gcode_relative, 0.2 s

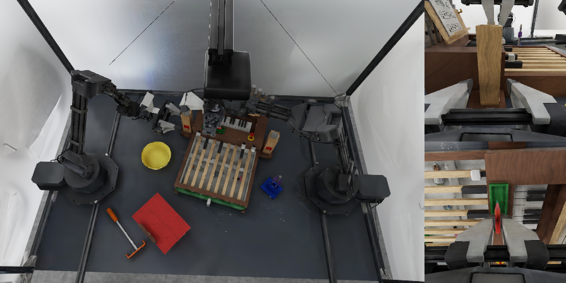R 195 -6 137, 0 -1 -100, 97 -23 0, 6. L 245 136 72, -25 -97 3, -97 25 0, 53. Camera -283 6 998, 43 0 -90, 4 -100 2

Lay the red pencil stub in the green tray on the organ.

T1 G91 G1 X-0.5 Y-0.3 Z-0.9 A0.0 B0.0 C0.0 S0.0
T2 G91 G1 X0.0 Y0.0 Z0.0 A-0.1 B-0.1 C-0.2 S54.2
